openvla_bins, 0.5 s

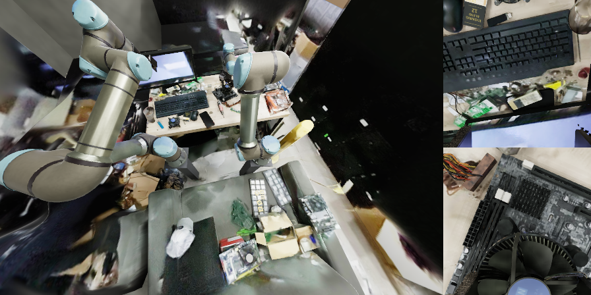R 46 -528 1094, -1 38 92, -79 -57 23, 82. L -402 -423 675, -3 -10 99, -100 4 -3, 87. Camera 874, 1 -39 -92

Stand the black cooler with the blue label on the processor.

128 130 132 128 128 128 122 128 128 128 128 128 128 254
